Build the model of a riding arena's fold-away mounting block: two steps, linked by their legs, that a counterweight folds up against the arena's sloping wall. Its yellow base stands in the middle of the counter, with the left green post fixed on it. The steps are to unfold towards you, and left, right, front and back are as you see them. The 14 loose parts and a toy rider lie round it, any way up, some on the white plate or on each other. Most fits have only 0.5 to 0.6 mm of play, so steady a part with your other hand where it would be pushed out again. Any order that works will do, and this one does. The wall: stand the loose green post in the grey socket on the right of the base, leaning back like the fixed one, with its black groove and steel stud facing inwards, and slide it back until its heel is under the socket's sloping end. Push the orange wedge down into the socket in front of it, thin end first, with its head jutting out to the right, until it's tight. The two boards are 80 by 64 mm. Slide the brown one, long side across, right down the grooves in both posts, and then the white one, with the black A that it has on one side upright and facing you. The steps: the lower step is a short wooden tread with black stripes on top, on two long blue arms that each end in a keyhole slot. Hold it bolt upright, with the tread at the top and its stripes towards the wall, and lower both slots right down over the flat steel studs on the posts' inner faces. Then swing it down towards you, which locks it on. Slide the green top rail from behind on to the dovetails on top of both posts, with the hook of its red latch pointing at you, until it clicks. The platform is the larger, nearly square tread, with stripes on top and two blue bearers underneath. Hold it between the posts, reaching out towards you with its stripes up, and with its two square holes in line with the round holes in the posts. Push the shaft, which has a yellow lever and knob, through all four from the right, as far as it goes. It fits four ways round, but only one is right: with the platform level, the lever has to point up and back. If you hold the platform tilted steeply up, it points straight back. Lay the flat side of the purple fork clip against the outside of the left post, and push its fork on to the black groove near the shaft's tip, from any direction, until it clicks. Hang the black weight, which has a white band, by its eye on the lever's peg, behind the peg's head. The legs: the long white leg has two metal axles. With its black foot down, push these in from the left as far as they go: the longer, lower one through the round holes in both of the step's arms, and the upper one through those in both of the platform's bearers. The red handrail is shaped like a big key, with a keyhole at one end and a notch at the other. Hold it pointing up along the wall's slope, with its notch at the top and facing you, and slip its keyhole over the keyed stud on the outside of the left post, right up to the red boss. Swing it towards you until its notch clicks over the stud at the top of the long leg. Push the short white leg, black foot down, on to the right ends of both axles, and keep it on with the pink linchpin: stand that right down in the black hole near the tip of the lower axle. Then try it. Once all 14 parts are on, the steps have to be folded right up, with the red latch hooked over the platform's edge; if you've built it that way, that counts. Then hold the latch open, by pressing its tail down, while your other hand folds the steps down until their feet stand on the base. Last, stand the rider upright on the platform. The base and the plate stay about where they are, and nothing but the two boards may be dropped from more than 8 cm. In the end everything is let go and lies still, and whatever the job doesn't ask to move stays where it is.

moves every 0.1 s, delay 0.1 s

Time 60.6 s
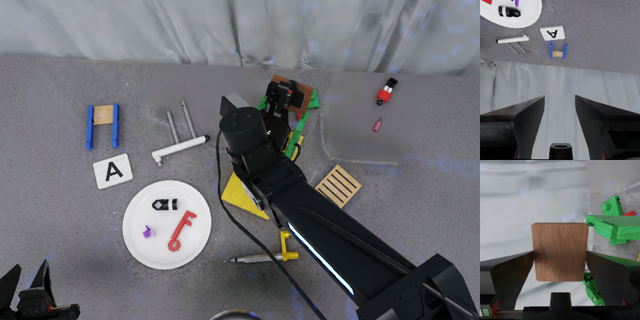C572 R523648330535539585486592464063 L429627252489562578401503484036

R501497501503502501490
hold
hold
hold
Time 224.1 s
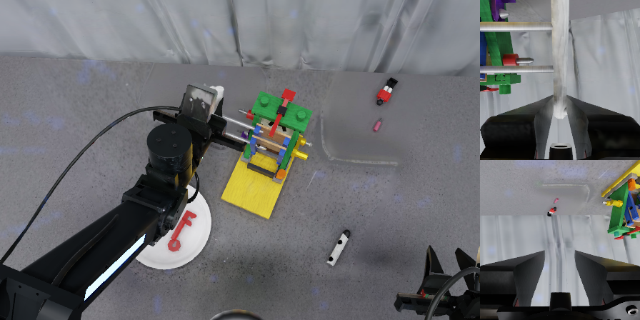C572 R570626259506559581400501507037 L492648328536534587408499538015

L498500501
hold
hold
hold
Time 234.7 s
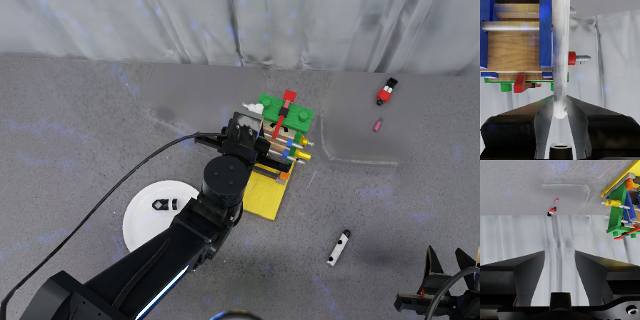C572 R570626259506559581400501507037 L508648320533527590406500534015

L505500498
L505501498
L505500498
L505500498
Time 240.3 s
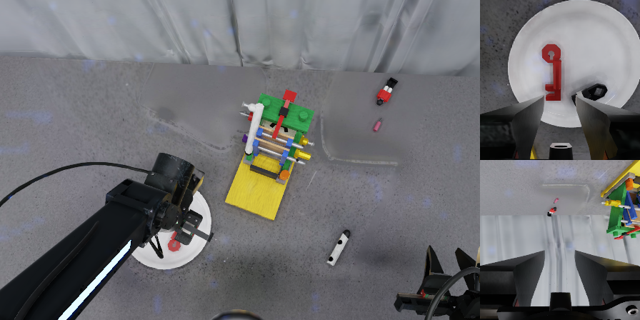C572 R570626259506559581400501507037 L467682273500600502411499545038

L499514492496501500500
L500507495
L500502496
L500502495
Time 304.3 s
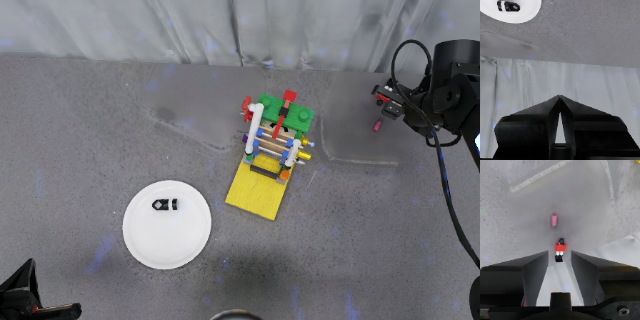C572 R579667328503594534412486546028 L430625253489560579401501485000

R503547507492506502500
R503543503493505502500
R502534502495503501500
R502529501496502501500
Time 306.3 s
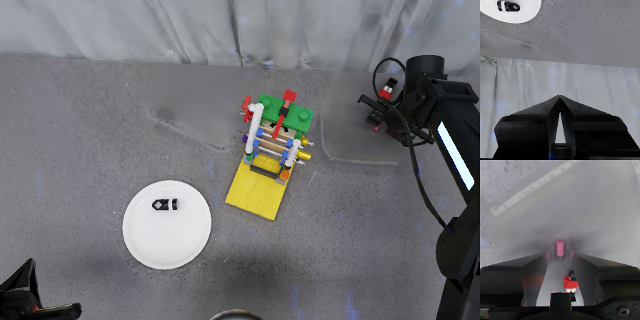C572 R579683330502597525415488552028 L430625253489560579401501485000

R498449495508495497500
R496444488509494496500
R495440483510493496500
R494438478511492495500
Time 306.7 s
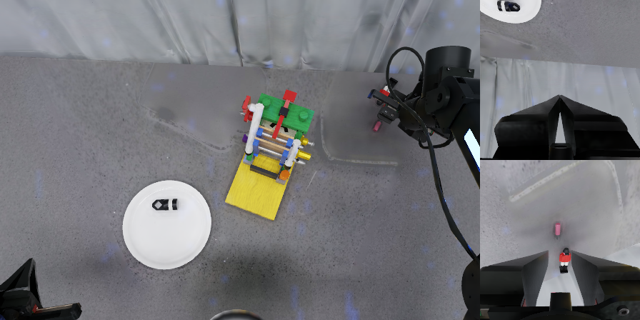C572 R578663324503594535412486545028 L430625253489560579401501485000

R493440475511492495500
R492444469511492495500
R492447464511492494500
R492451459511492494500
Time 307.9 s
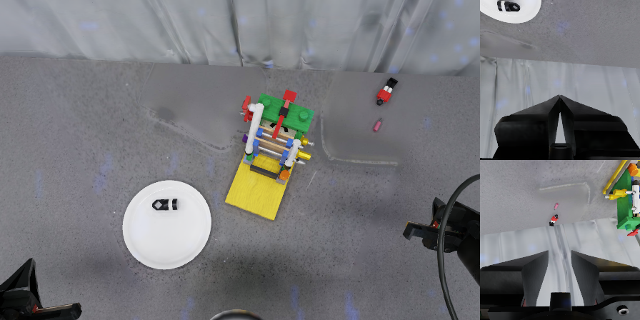C572 R571623270506569572401494514028 L430625253489560579401501485000

R495502469511494493500
R496502477510495494500
R497502483509496495500
R498498492506497496500
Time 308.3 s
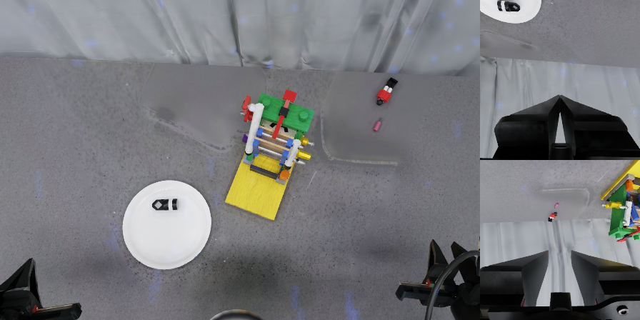C572 R571627259506562579400499509028 L430625253489560579401501485000

R499495498504498498500
R499494501503499499500
R499494501503499499500
R499494501503499499500
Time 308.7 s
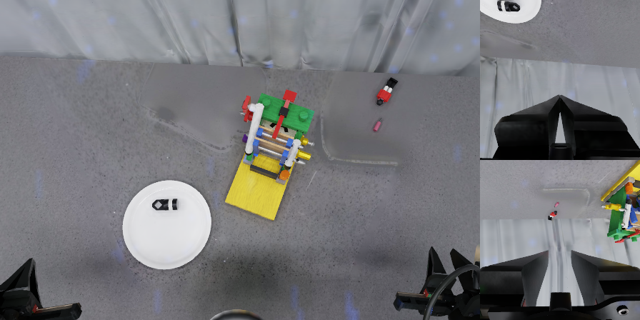C572 R570627259506561579400500508028 L430625253489560579401501485000

R499494501503499499500
R499495502
R499497501
hold
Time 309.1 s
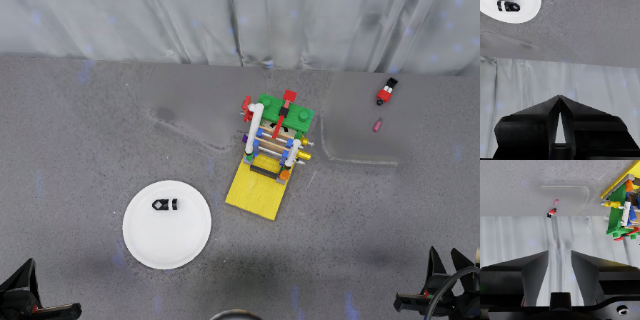C572 R570626259506559580400501507028 L430625253489560579401501485000

hold
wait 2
R503491511497503501490
R505483521493505503490
R507480536489507504494
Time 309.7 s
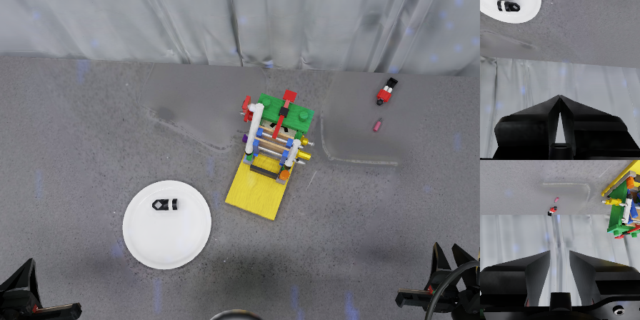C572 R571622263508561579400501509019 L430625253489560579401501485000

R508483543486509505500
R509491553484511504500
R510498559483512503500
R509512562483512503500
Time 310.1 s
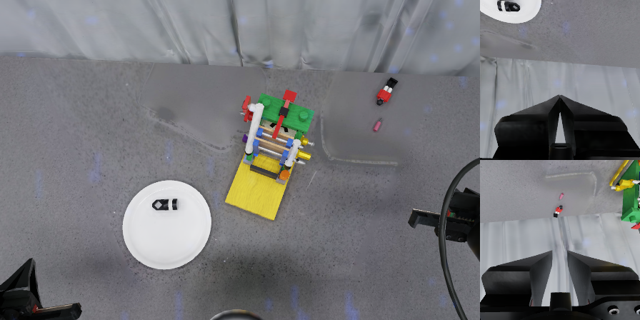C572 R573615284513575565402500520018 L430625253489560579401501485000

R508521560483511502500
R506532556484511501500
R505539553485511500500
R504547547485511499500
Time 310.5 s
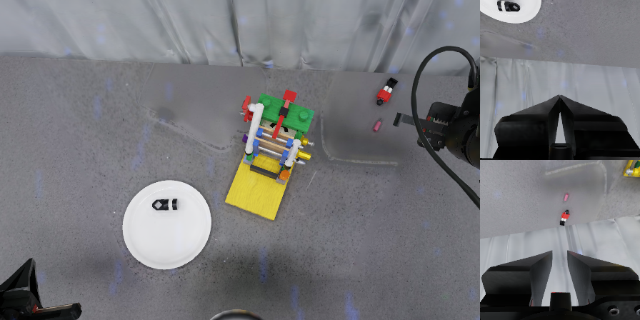C572 R575625309520585548405504532018 L430625253489560579401501485000

R504553542485510499500
R503560535486510498500
R503565529486509497500
R502568522487509497500
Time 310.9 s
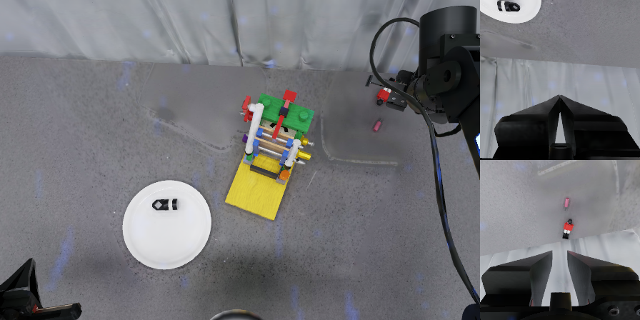C572 R575646326527591532409512541018 L430625253489560579401501485000

R502570516487508496500
R501567508488508496500
R501564502489507496500
R502554497491506496500
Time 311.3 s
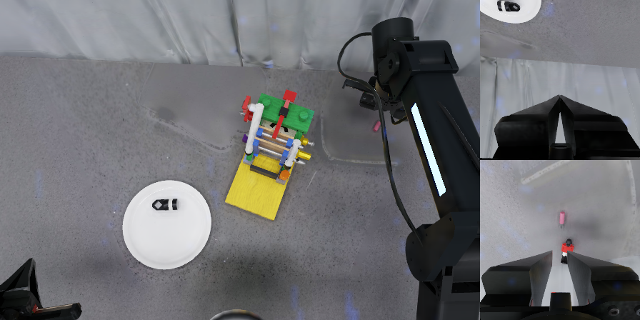C572 R574670332532593518414521546018 L430625253489560579401501485000

R504547495492505496500
R506536495494503497500
R508530495496502499500
R507519496497502499500
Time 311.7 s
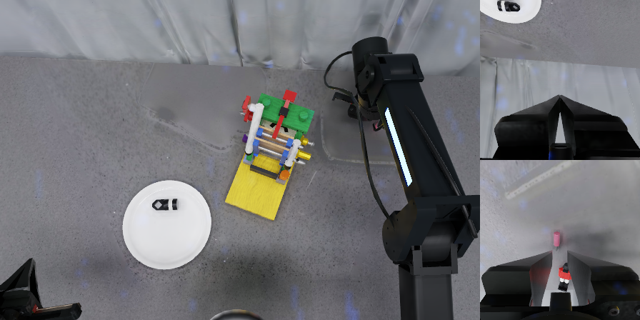C572 R575683332535593513416526547018 L430625253489560579401501485000

R506511497
R504508494497501499500
R503507493497501499500
R503507494
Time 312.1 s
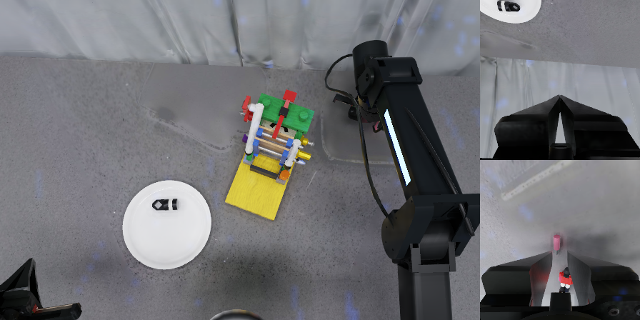C572 R576685332536593512416526548018 L430625253489560579401501485000

R503505496
R502504496
R502503497
R501503497
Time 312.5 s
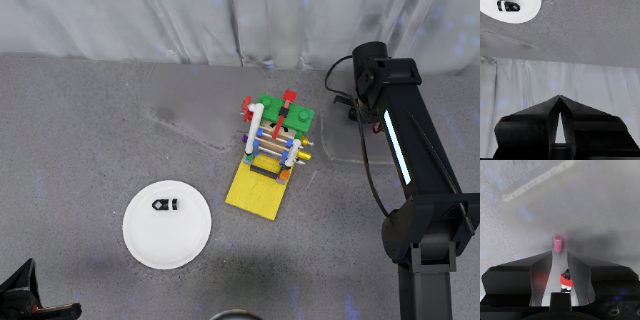C572 R577685332536592512416527548018 L430625253489560579401501485000

R501503497
R500502498
hold
R500497502
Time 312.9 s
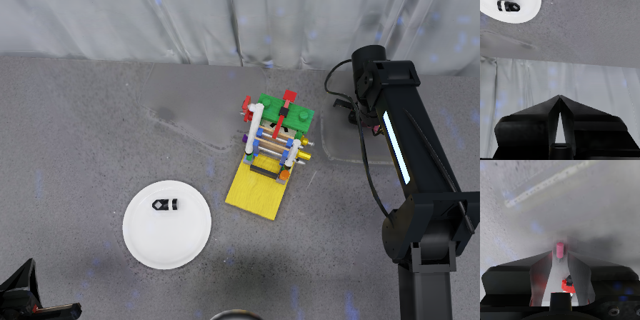C572 R577687331537593510417528548018 L430625253489560579401501485000

R500498502
hold
hold
hold
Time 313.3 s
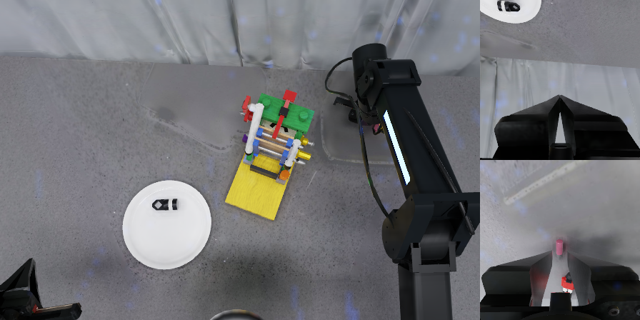C572 R577686331536592511417527548018 L430625253489560579401501485000

hold
R502505500
R504510500
R505512500
R504511501
R502508501
R502508500
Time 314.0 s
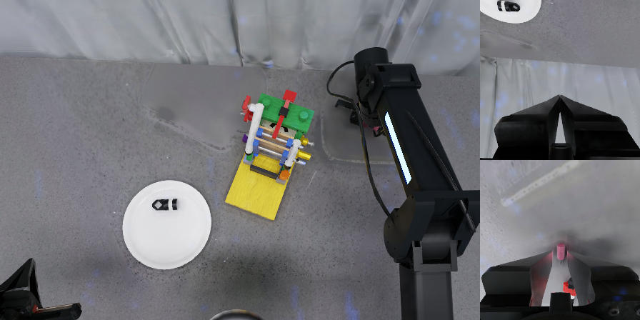C572 R579690331537592510417527549018 L430625253489560579401501485000

R502508501
R503509501
R502507501
R501504500
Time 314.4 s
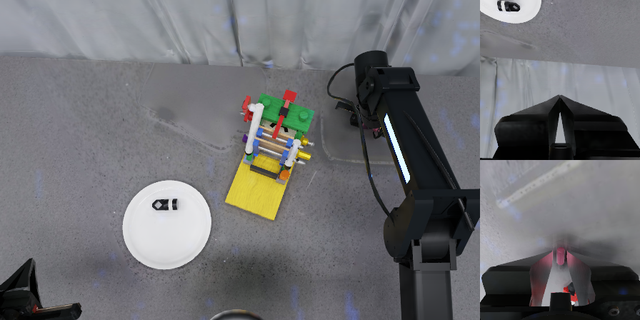C572 R580692332537592510417528549018 L430625253489560579401501485000

hold
hold
hold
hold
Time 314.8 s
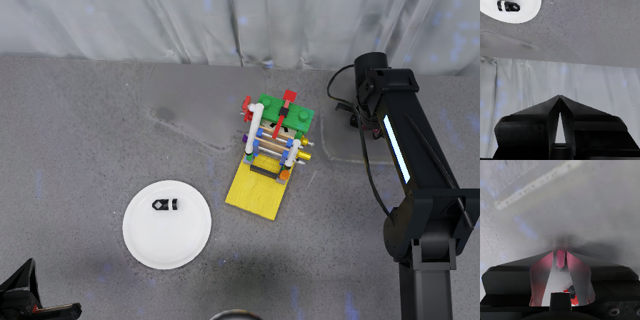C572 R580693332537592510417528548018 L430625253489560579401501485000

R499500501500499501482
R499500501500499501482
R499500500500500501491
R499500500500500500492
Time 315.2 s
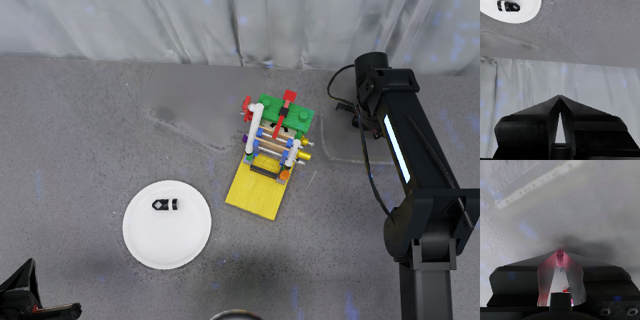C572 R580693332536593510417528548009 L430625253489560579401501485000

R499500500500500500492
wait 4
R499486500
R499472501
R495468505506506505492
R490473509511512510492
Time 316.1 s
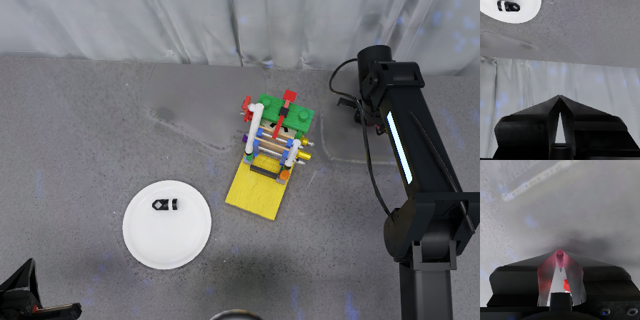C572 R579684333535593512417525550009 L430625253489560579401501485000

R483485515517520517492
R480492520521525521492
R478495521522527524492
R477493522523527526492
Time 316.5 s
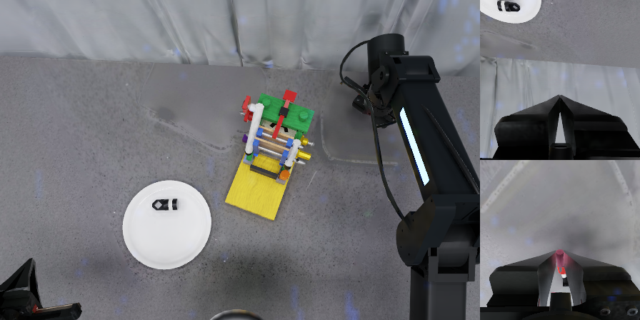C572 R571680338517595525432493573009 L430625253489560579401501485000

R475491520521526528492
R475488519520525530492
R475486513517524532492
R475483509516523533492
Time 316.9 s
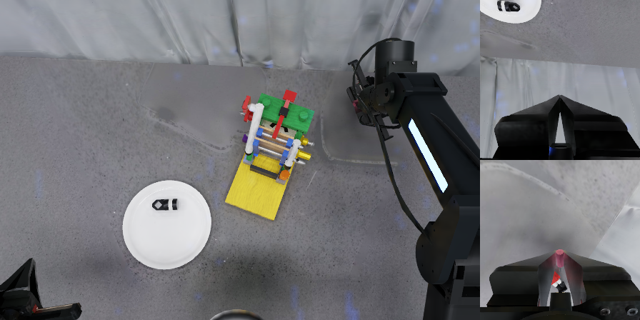C572 R562677342493589544467456584009 L430625253489560579401501485000

R474480504514522535492
R473478500512520537492
R472475492509517539492
R473473486508515540492
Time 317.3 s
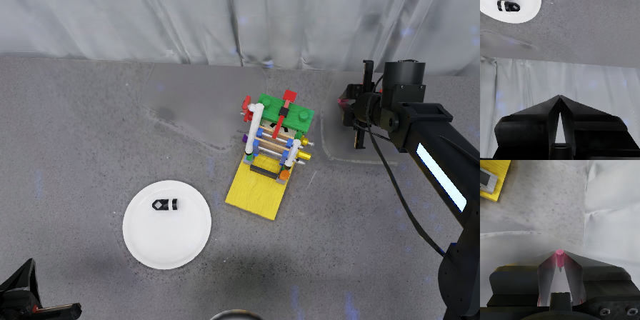C572 R552671339469575559513442581009 L430625253489560579401501485000

R472471478505511541492
R472469471503509542492
R472469460499505542492
R472469453497502542492
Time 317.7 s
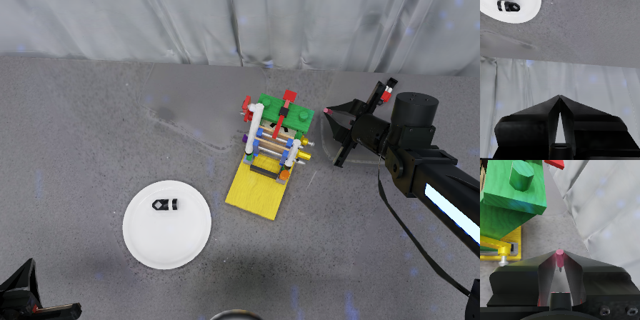C572 R542662326444552564550459576009 L430625253489560579401501485000

R475473451495499537492
R478477451493497532492
R482485460492496525492
R484492467493496520492
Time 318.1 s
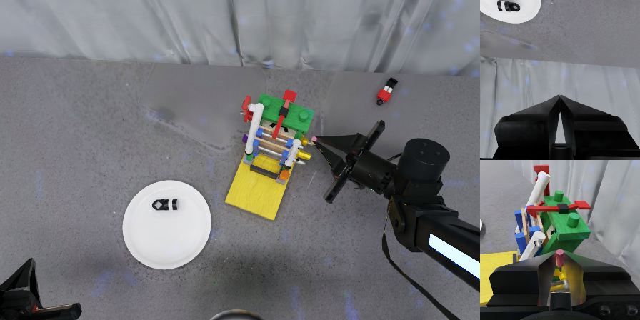C572 R534655308426532559559490580009 L430625253489560579401501485000

R484498484495498511492
R482499497498498505492
R488499502
R496500501
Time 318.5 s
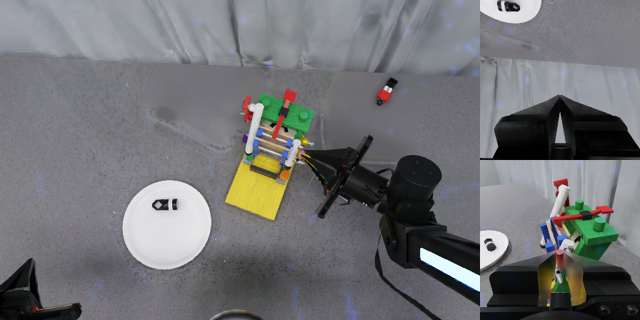C572 R528655304421528555558500582009 L430625253489560579401501485000

hold
hold
hold
R500501499500501501492
R500502498500501502492
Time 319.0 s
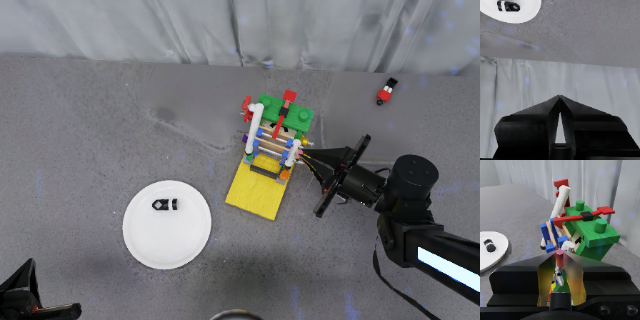C572 R528655304422527556558500581009 L430625253489560579401501485000

R500503499
R500503500
R500503500
R500504499
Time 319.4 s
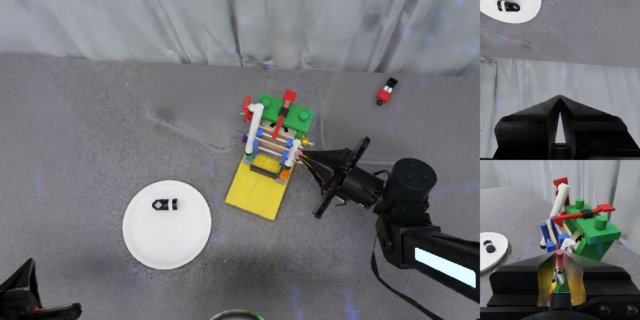C572 R528656304422526557559500581009 L430625253489560579401501485000

R500505499
R500507499
R500508498
R500500500500500500492
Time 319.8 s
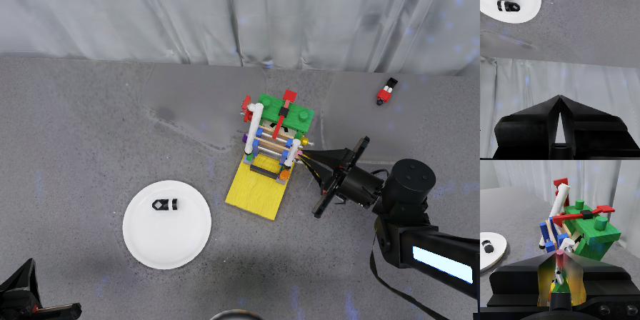C572 R528657304421524557558499581009 L430625253489560579401501485000

hold
hold
hold
hold
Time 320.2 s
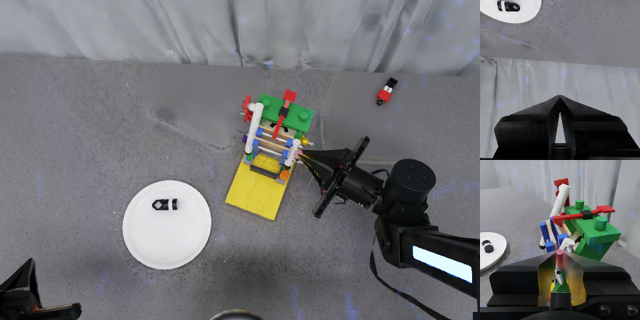C572 R528657304421525557558499581009 L430625253489560579401501485000

R503500501500501500492
R505500502501501500492
R508499503502502500492
R506498503
R503498502
hold
